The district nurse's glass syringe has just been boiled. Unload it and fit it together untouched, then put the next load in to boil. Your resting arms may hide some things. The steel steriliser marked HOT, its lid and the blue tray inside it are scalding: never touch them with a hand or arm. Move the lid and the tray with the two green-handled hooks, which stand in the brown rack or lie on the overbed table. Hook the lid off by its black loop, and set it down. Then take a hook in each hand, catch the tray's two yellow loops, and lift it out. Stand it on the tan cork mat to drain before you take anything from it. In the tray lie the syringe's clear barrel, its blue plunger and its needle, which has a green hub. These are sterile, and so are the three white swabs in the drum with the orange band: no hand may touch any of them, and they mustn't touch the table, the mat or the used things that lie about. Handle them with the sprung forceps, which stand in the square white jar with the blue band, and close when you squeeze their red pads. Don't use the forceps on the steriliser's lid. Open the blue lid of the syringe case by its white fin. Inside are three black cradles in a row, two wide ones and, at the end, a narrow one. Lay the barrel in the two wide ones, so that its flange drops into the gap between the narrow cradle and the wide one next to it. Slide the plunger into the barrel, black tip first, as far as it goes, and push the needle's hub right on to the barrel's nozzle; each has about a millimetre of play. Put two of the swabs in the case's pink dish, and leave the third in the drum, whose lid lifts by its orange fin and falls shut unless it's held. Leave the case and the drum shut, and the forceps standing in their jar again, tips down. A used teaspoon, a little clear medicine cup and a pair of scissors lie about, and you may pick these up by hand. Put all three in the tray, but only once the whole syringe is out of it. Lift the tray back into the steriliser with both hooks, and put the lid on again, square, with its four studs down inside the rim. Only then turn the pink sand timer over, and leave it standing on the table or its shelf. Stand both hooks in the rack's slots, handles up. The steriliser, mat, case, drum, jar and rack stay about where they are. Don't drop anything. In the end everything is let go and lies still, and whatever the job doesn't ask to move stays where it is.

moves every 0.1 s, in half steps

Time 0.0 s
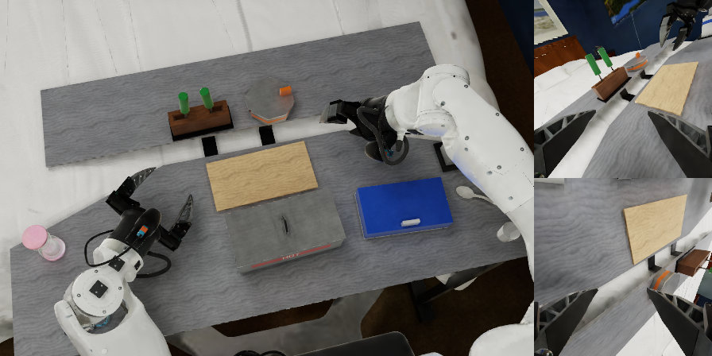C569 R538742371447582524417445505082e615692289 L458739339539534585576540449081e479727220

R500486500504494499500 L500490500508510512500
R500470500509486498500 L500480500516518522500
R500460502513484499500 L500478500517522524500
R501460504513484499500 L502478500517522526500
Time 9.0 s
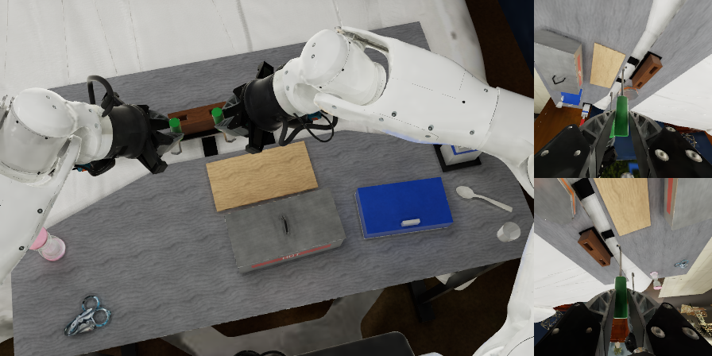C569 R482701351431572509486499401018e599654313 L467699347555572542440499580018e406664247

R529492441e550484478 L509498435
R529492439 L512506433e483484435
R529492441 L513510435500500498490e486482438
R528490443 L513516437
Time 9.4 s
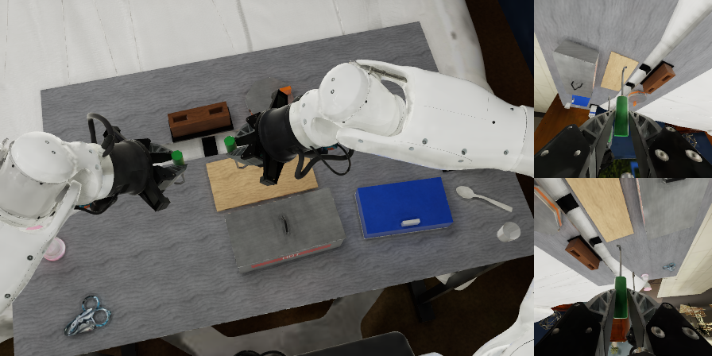C569 R487700338432572509487500401018e607653308 L469701334555572543439500579018e403662235

R529490439 L515524436
R527492440502498502490 L517528436500500498490
R529502441e539488471 L512514464
R529510447e539488471 L504502489
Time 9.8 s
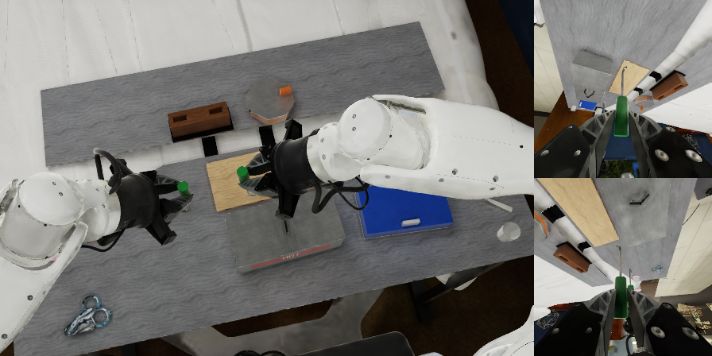C569 R493701325431572508488499401018e615653303 L471706324556571542439501579018e402661226

R528512453 L502496500
R515504477 L502496500
R511510484 L502496502
R513516486 L502494502
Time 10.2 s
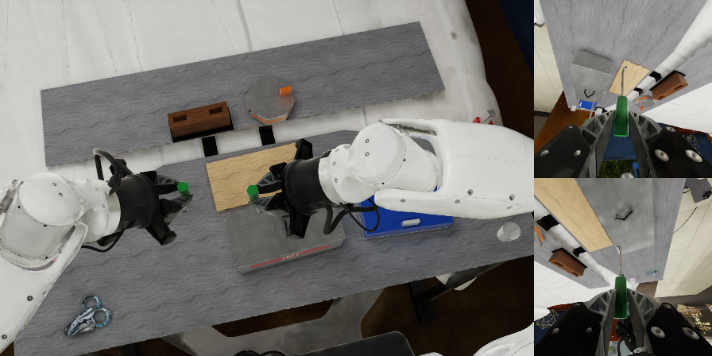C569 R496703319431572508488500401018e619653300 L471706324556571542439501579018e402661226

R513520484 L502496502
R513516488 L502496502
R510512490
R507508493e508490491
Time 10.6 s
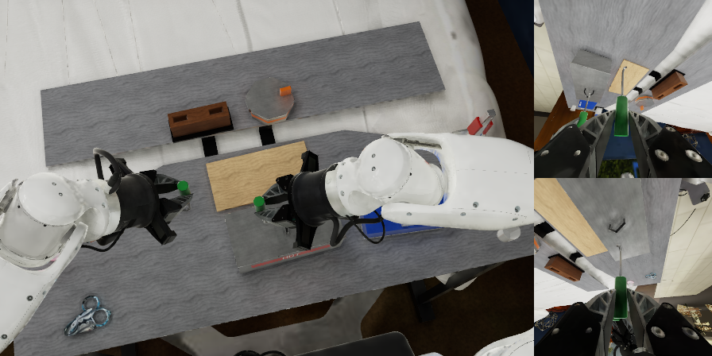C569 R498707316431572508488500401018e621654298 L471705324556571543439500579018e402661226

R505506495e506490493
R505504497
R505504495
R505506495
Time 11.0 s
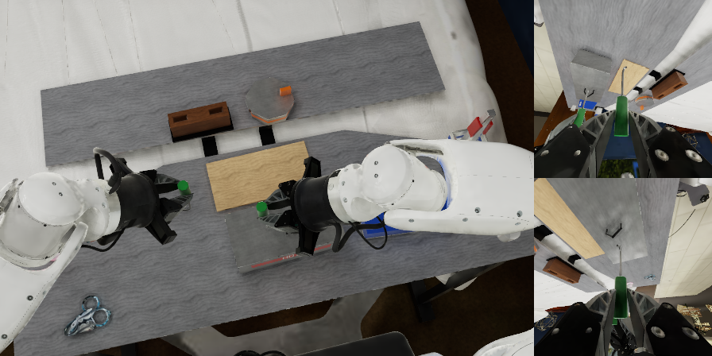C569 R499708315431572508488500401018e622653297 L471705324556571543439500579018e402661226

R504502499
R502500500
hold
hold
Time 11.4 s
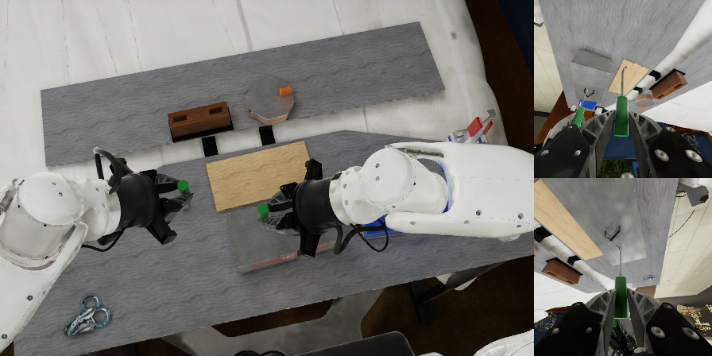C569 R500709315431572508488500401018e622653297 L471705324556571543439500579018e402661226

R499496504
R499496504
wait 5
R510512502499496506490
R519524506500494510490
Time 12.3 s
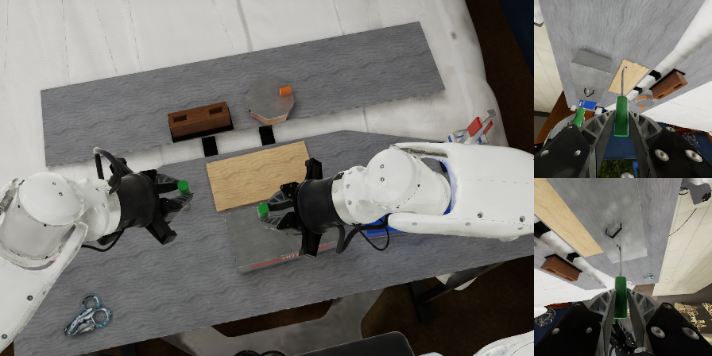C569 R500709315428569508490501400018e624654295 L471705324556571543439500579018e402661226

R532526511497498505490
R534516511
R528500512
R521492508
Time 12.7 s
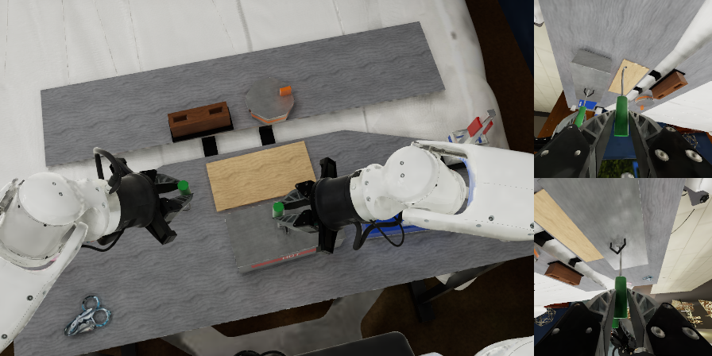C569 R506712316427568506491499400018e628655290 L471705324556571543439500579018e402661226

R511482506
R504474503
R500464500
R500460500
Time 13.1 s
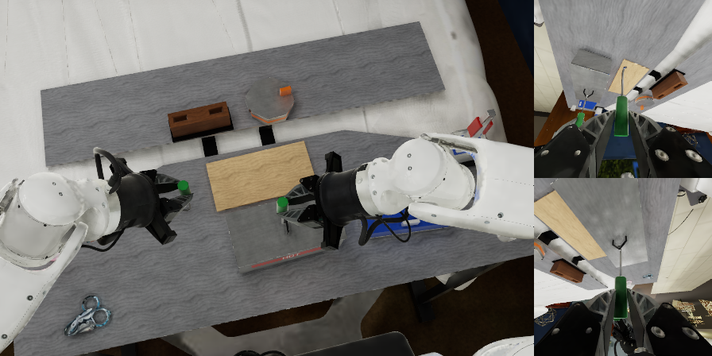C569 R507707317427568506490499400018e629653289 L471705324556571543439500579018e402661226

R501450504
R500442508
R511456535502502500490
R522474562502506500490
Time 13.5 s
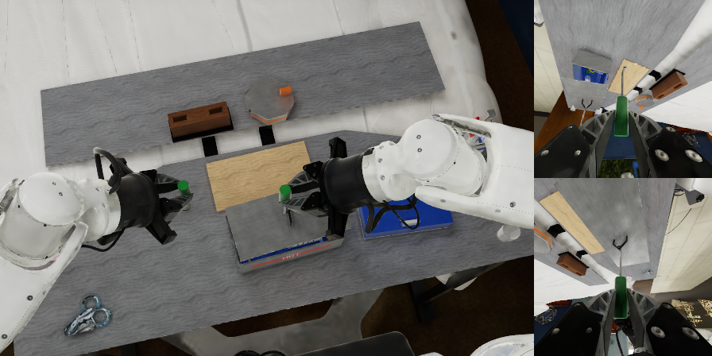C569 R509699320427569506490499400018e629651288 L471705324556571543439500579018e402661226

R531488576502508500490
R530492574502506502490
R522496553
R522498552500506500490
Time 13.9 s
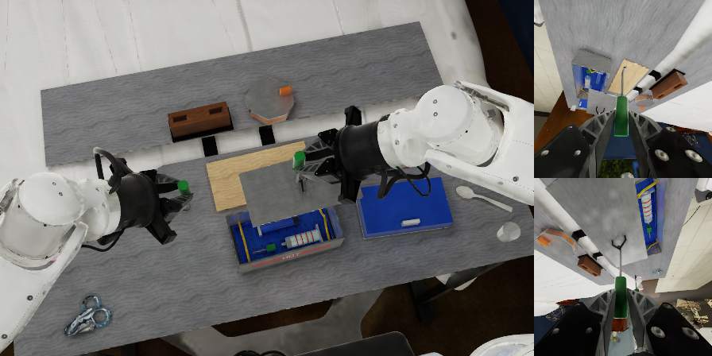C569 R514698333427568510486499401018e630651288 L471705324556571543439500579018e402661226

R524498560500506500490
R520498553
R518498551500504500490
R522498560500504500490
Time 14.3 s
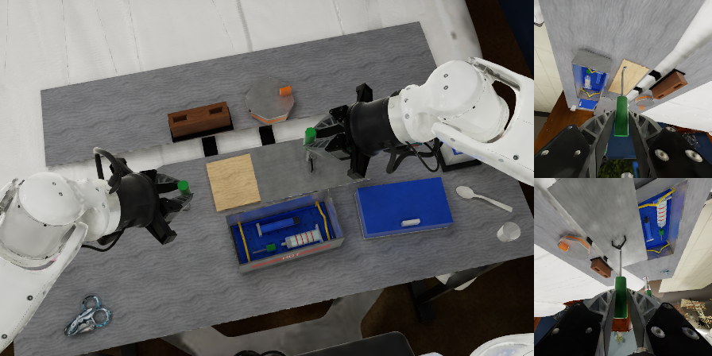C569 R519698344428568512483500401018e629650289 L471705324556571543439500579018e402661226

R518498551
R518498549500504500490
R523496558500504502490
R520496551
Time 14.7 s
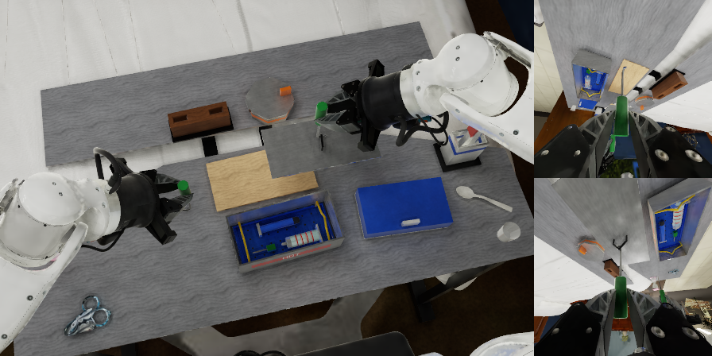C569 R523697355428568514480500402018e627650291 L471705324556571543439500579018e402661226

R518498551500506500490
R520498559
R518498549500504500490
R518498551500504500490
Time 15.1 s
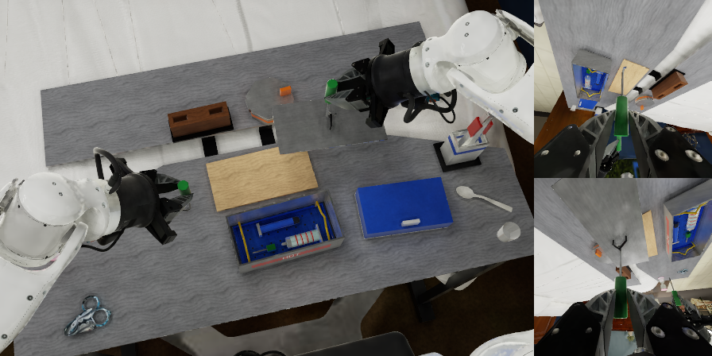C569 R528698365429568516477500403018e625650294 L471705324556571543439500579018e402661226

R520498559500504500490
R518498551
R517498548498504500490
R521498557498504502490
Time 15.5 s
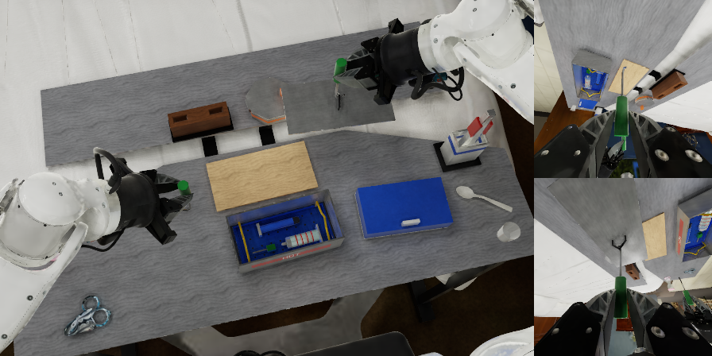C569 R532697376429568518474499403018e621649297 L471705324556571543439500579018e402661226

R516498550e479510520
R517500548500504500490e477510522
R518498559500504502490
R516496550
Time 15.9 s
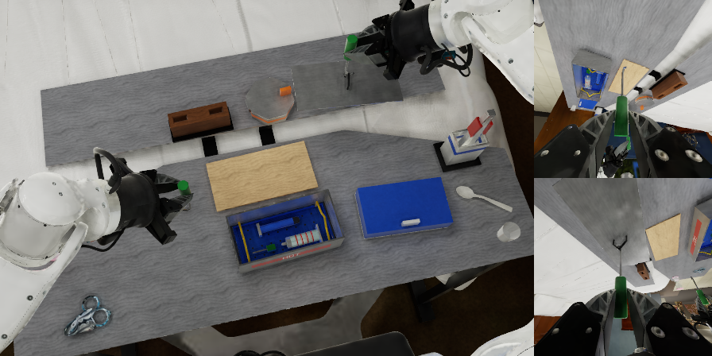C569 R537697386430568520472499404018e616650302 L471705324556571543439500579018e402661226

R516500550500504500490
R521502557500506500490
R515502546
R508512532
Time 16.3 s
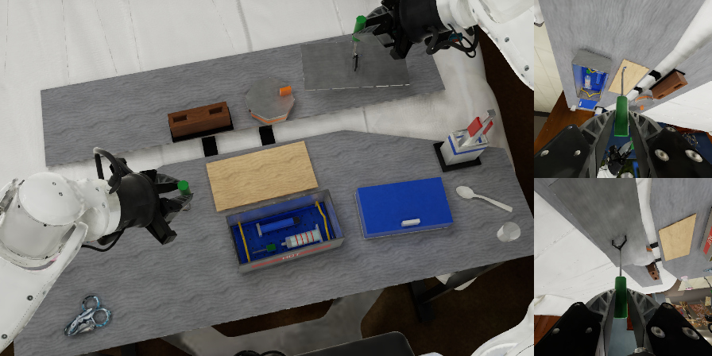C569 R541698396430568523469500405018e611651306 L471705324556571543439500579018e402661226

R508524532500502500490
R507538524
R500538510
R499532504
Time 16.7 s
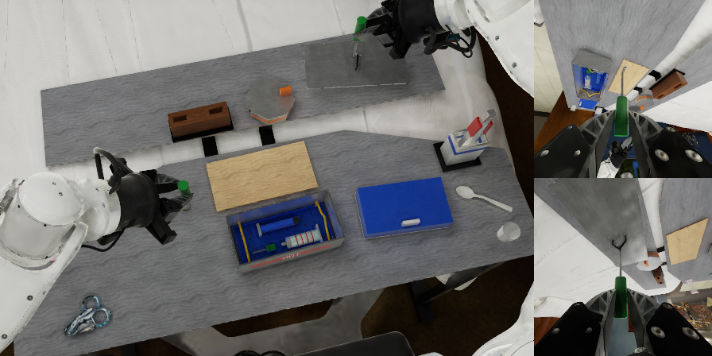C569 R543704400431568524468500405018e607653309 L471705324556571543439500579018e402661226

R497524504
R496520501
R496516501
R498514502
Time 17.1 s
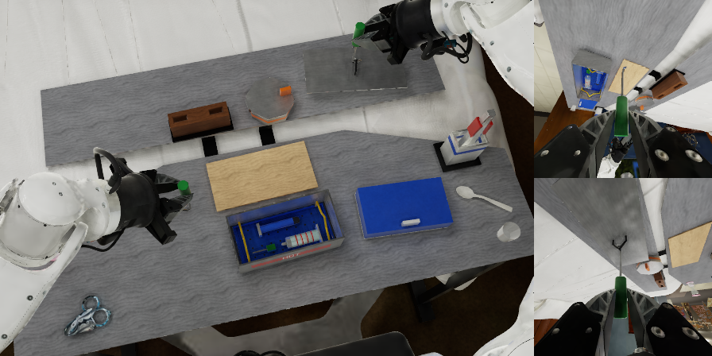C569 R543708400431568524468500405018e607655309 L471705324556571543439500579018e402661226

R498512502
R496512499
R496512501
R496508499
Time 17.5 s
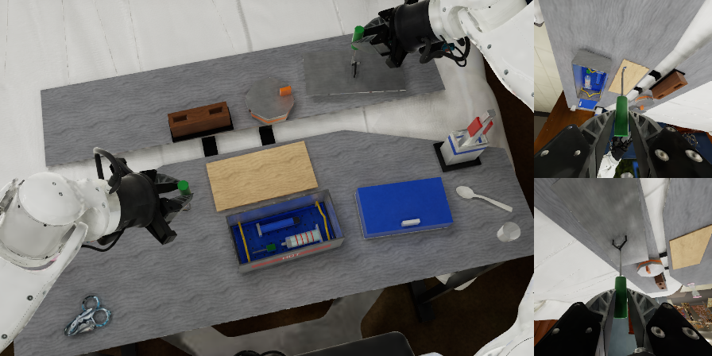C569 R543711400431568524468500405018e606656309 L471705324556571543439500579018e402661226

R496504499
hold
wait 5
R498510502
R497522504
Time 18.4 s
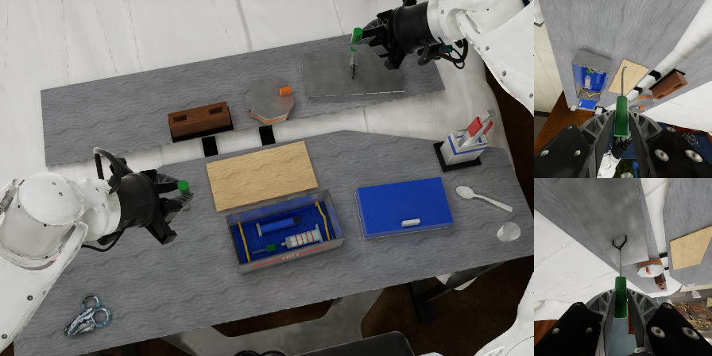C569 R542713400431568524468500405018e606657309 L471705324556571543439500579018e402661226

R499530504
R500532502
R494530501
R490526498
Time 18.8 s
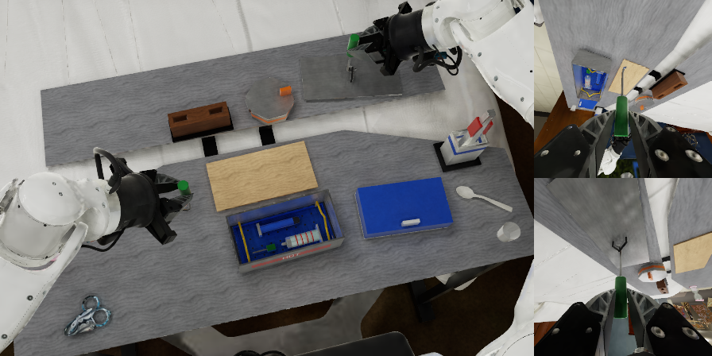C569 R541718400430568524468500405018e604659310 L471705324556571543439500579018e402661226

R476516497
R466508497
R466482495
R474460497
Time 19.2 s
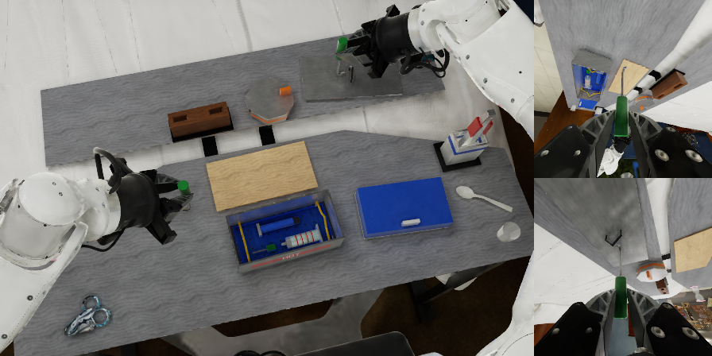C569 R536717400431568523468499405018e604659310 L471705324556571543439500579018e402661226

R485446483500498500490
R491450463
R497468444500496500490 L513502495
R498484432502494502490 L526504491
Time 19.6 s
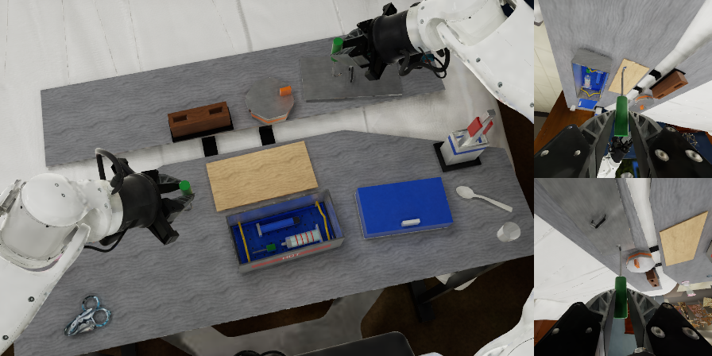C569 R532710391430568521470500404018e611655306 L472705324556571543439500579018e402661226

R501494429 L533506487
R501496429500496500490 L533506488
R499494428500494500490 L533506488500500498490
R498494430 L533506488
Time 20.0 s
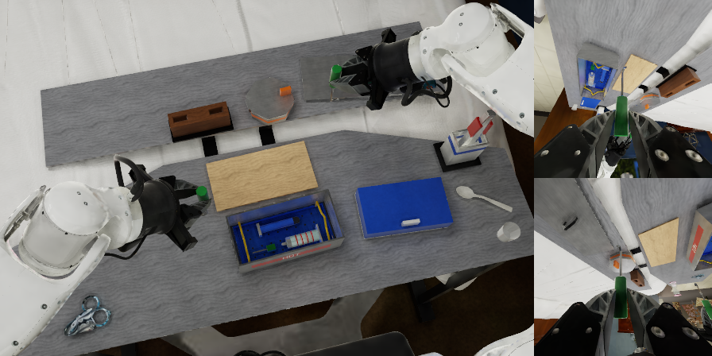C569 R531709376429567519474500403018e620655299 L479706322556570544438500579018e402662227

R499494428500496500490 L533506487
R497494426500494500490 L533506487
R498494430 L533506487
R498494430500496500490 L533506488
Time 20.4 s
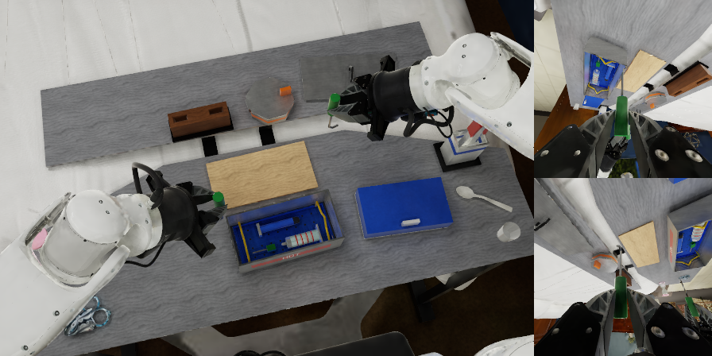C569 R529708362428567516477500403018e627654291 L485707320556570544438500579018e402663229

R497494428500494500490 L533506487500502498490
R496494430 L533506487
R496494430500496500490 L533508487
R497494428500494500490 L533508487
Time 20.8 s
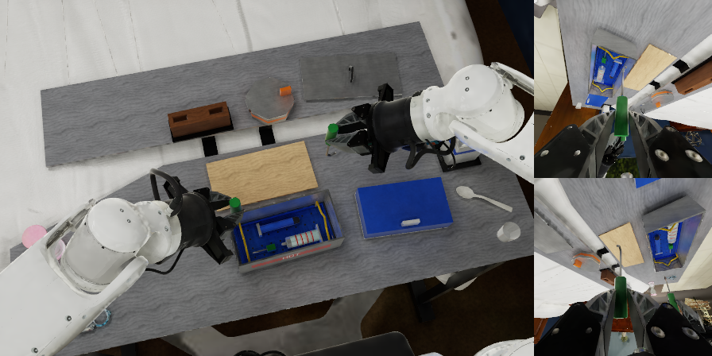C569 R528707347427567514481500402018e632654284 L492708318557570544439500579018e402664232

R498496430 L533506487
R494496429500496500490 L533506487500500498490
R492498431500494500490 L533506487e501498516
R493500437 L531508488e503498517
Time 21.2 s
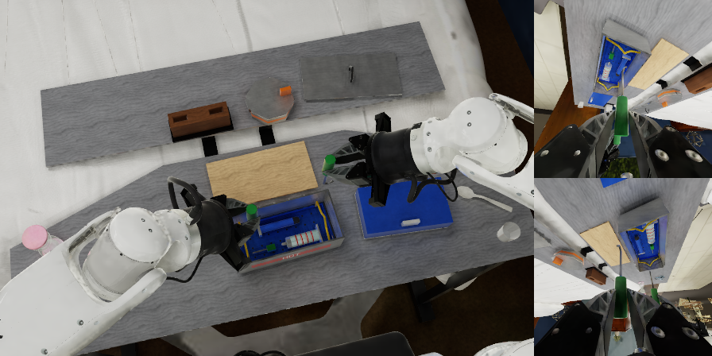C569 R526706333426567511485500401018e636654278 L498709316557569544438500579018e403665234

R496502460 L520504494
R492508470498498500490 L509502496
R487514473
R485514472498496500490
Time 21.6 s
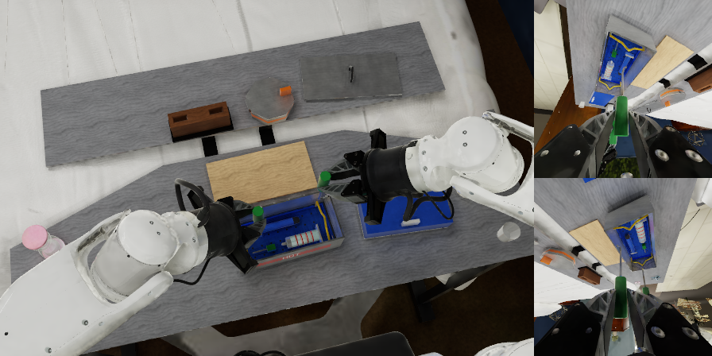C569 R523707327426567510486500401018e636654276 L500709315557569544439500579018e403665236

R487512475
R490510481
R491510484
R493508486
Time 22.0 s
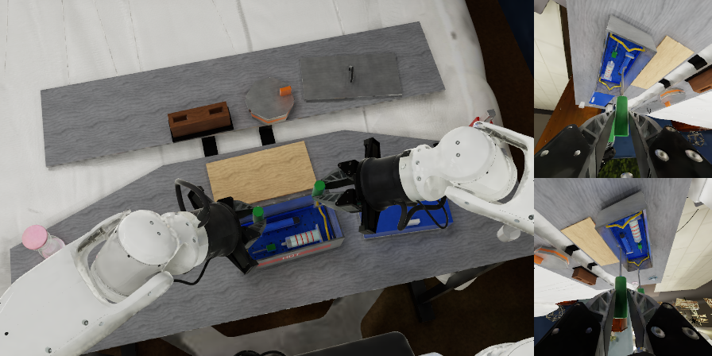C569 R521708324426566510487500401018e636655276 L500709315557569544439500579018e403665236

R493508486 Le498488500
R495508487498498500490 Le498486500
R495510487 L498498502
R496508489
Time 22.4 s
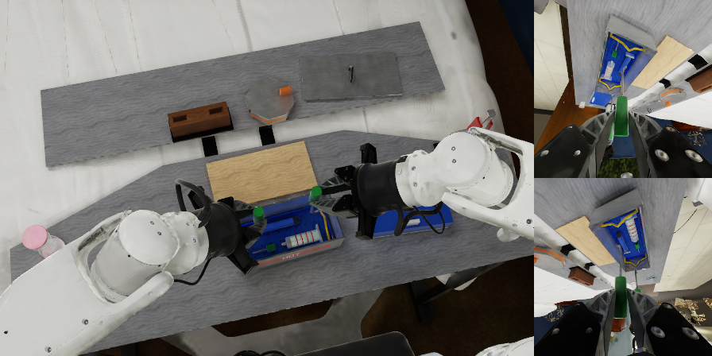C569 R520709322426566509488499401018e636655277 L500709315557569544439500579018e403664236

R497504493
R499502496
hold
hold
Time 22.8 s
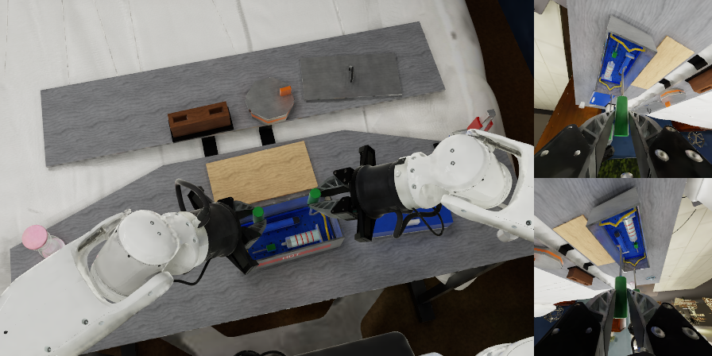C569 R520709321426566509488499401018e636655277 L500709315557569544439500579018e403664236

hold
hold
hold
R502524500 L498520502
R502544500500498498490 L496540501500498500490
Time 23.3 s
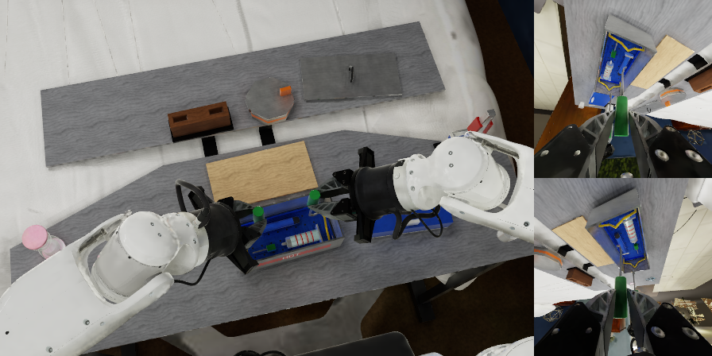C569 R520712321426567508488500401018e636655277 L500711316557568545439500579018e403664236

R504556501 L496554499498496500490
R504554501 L496556499500494500490
R512544500 L491544496
R520532504 L486534491
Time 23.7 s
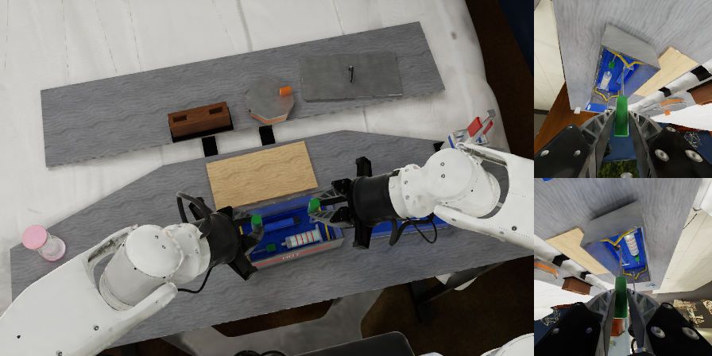C569 R521721321426567508489500401018e635657278 L499720315556568547437499577018e403666234

R527514508 L475516493
R531504510 L473504492
R521488508 L482488496
R509476508 L494476501
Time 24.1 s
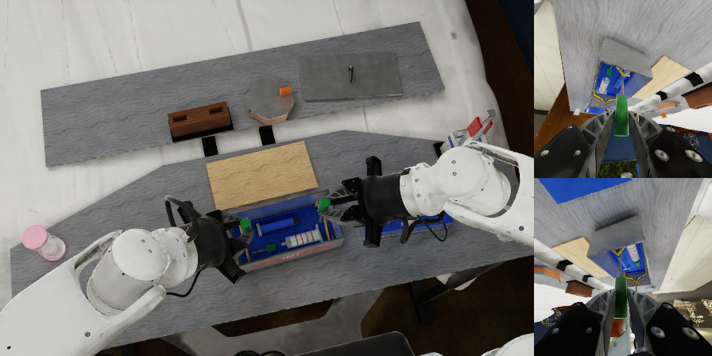C569 R525721322426567507489499401018e637656275 L495720314556569546436500577018e402664230

R501466504 L500468500
R502462502 L500466502
R502452502 L500454500
R501442504 L500444502
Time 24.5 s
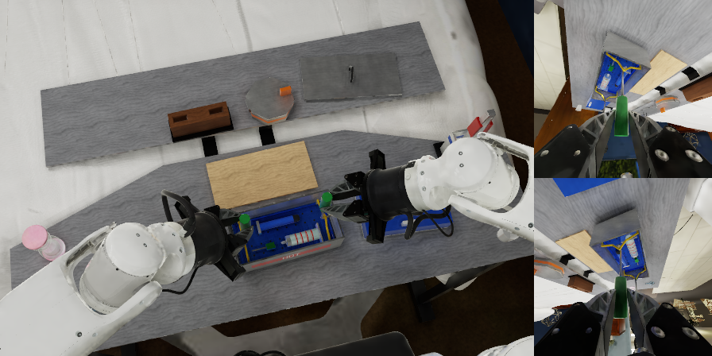C569 R525713321427568507489498401018e637655274 L495712314556569546436501577018e402662230

R501436506 L499440504
R501436506 L500440502
R498444512 L498446508
R496450518 L497452516
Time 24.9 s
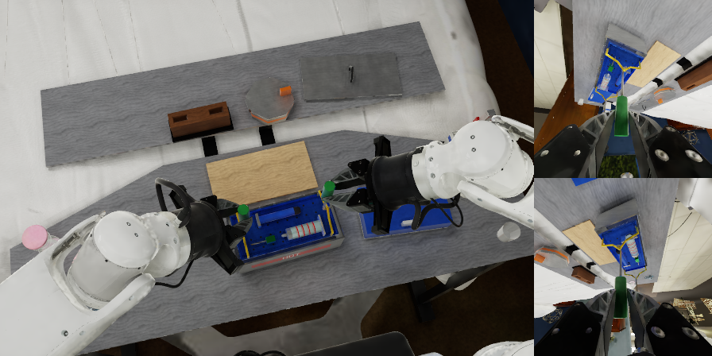C569 R525702322427567507489498401018e637654273 L495702314556569546436500577018e402660230

R491468535502502498490 L491470535
R486482550 L484484550
R480492557 L480494559
R479496561 L479498561
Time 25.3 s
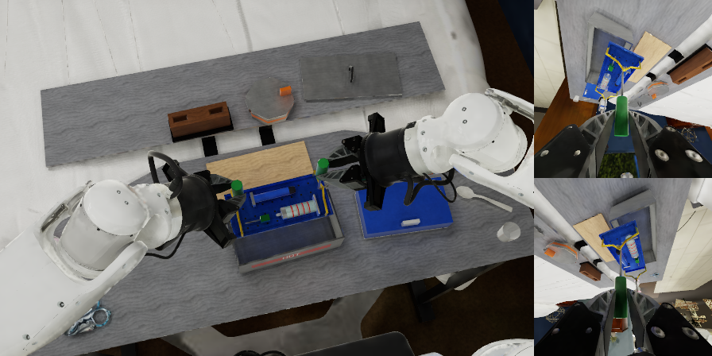C569 R522700331427568508488499401018e634653281 L492699324556568546437500577018e403661236

R479496561 L479502561
R479498561 L479502561
R479498561500502502490 L479500561500502500490
R480498559e469510541 L479500561
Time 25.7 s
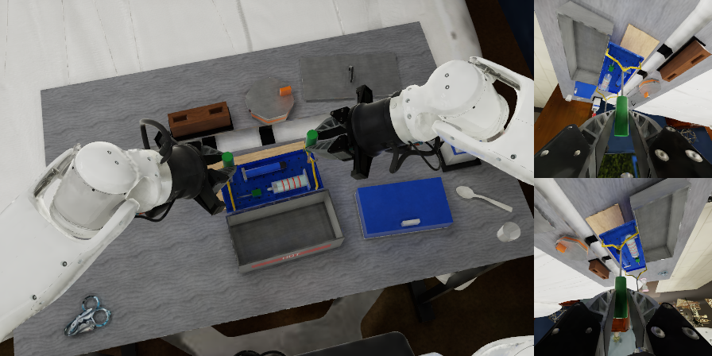C569 R518700343427568509487499401018e628653289 L488699336557569546437500578018e404661244

R481504553 L480506557
R484512550 L481512551
R486522536 L486522538e507492524
R490532527 L490530527e505494517
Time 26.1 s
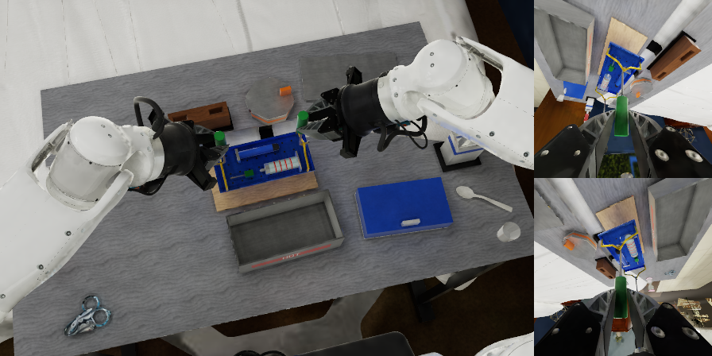C569 R515703352427567509487499401018e624655295 L485702345557568546437500578018e406661249

R495542513 L495540513
R498540508 L499540506
R500536502 L500538500
R502518502 L500520500
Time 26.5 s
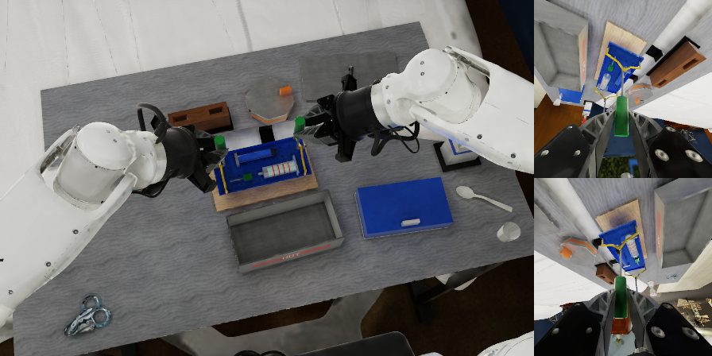C569 R515710353427568509487499401018e622657297 L484709346557568546437500578018e406663250

R502514502 L502516500
R501516504 L502518502
R502518502 L500520500
R500514502 L500516500
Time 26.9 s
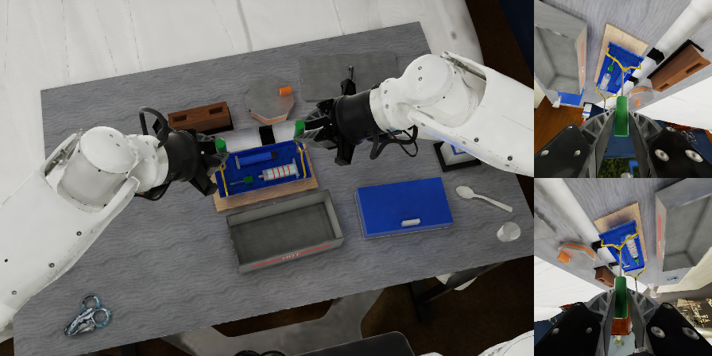C569 R515713353427568509487499401018e622657297 L484712346557568546437500578018e406663250

R499512504 L500514502
R502514502 L500516502
R502514502 L502516500
R502510502 L502512500
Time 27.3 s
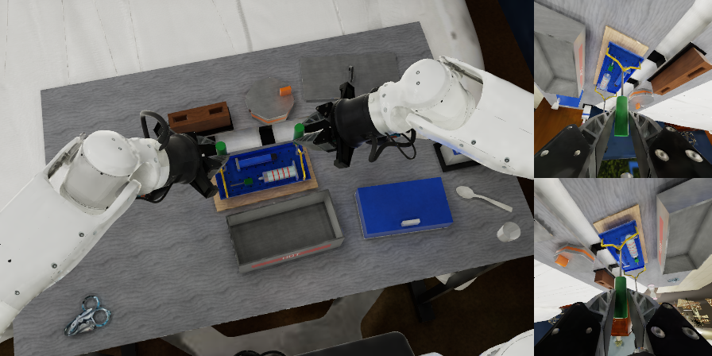C569 R515716353427568509487498401018e622658297 L484715346557568546437500578018e407664250

R501504504 L500506500
hold
hold
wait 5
R500510500 L500510502
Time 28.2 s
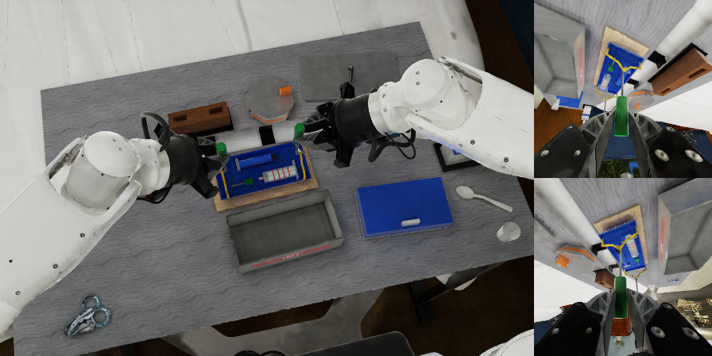C569 R515716353427567509487499401018e622659297 L484716346557568546437500578018e407665250

R500518502 L500518502
R500524502 L500526498
R500524500 L500526498
R500526500 L500526500
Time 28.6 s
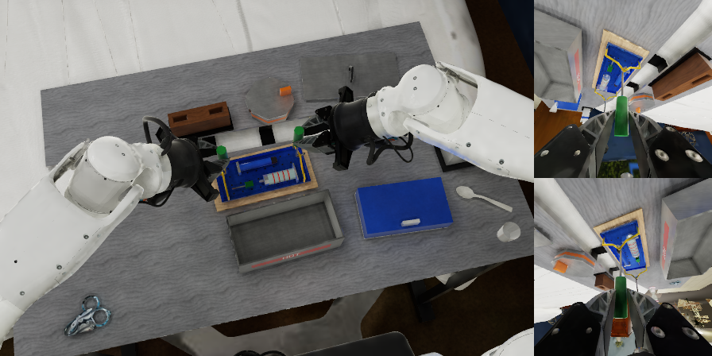C569 R515720354427567509487499401018e621660298 L484720346557568546437500578018e407666250

R498528498 L502528500
R485520495 L516520503
R471510490 L530510504
R473480490 L528478504
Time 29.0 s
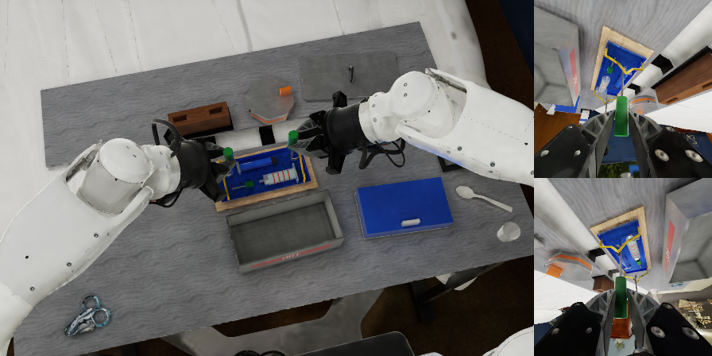C569 R513723354427568510486499401018e620661299 L487723347556569546437500578018e408667252

R482454490 L516452501
R481430512 L503432517
R480426527 L494428529
R465440542 L479442545
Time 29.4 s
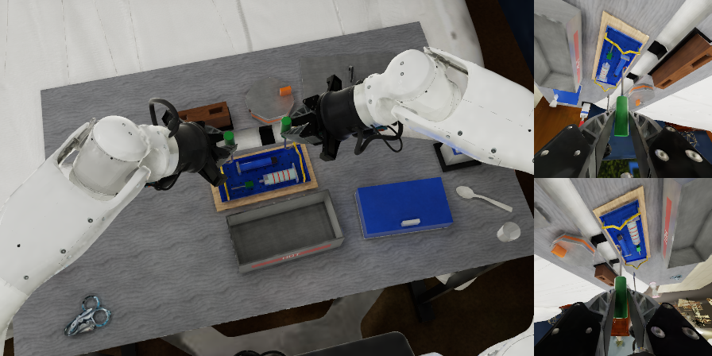C569 R508712356427568509486498401018e617658302 L487711351557569545438500578018e409664255

R453458548 L471458553
R448468544 L466470554
R439478536 L462482545
R430486530 L457492540
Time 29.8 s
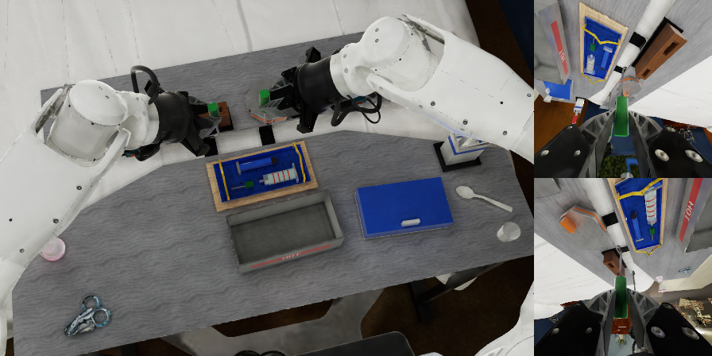C569 R498707365427568509486499401018e607656309 L480706360557568546438500578018e411661260

R425494525 L453498537
R445494519500500500490 L468496528
R445494519 L466496528
R444494525 L466496528
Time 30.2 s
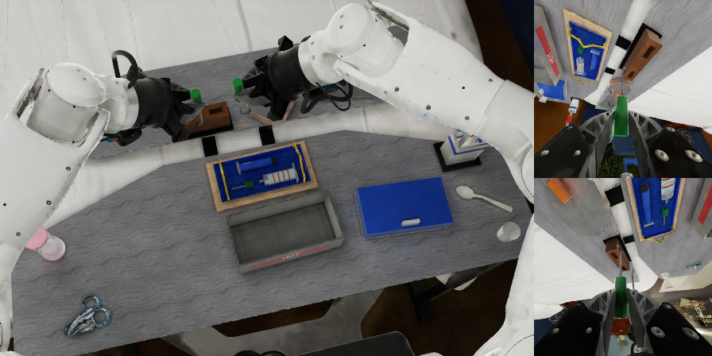C569 R487706370427568510486499401018e596656314 L473705366557568546438500578018e412660263

R441494518 L463496529
R452494513 L473498523
R461494510 L478498518
R478494506 L488498510
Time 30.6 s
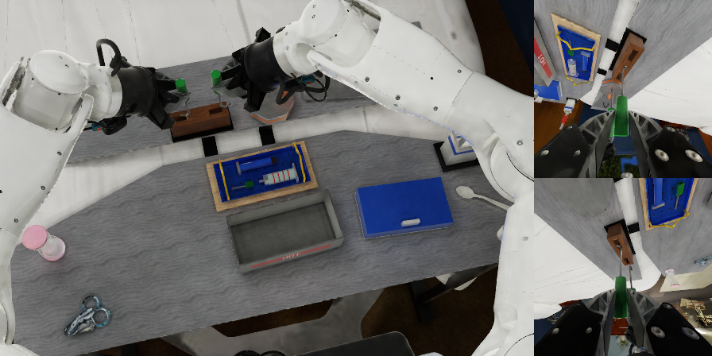C569 R479706373427568509486499401018e587657317 L467705371557568546437500578018e414659265

R483502503 L493504507
R487508505 L493512505
R485512503 L493514505
R487512501 L495514505
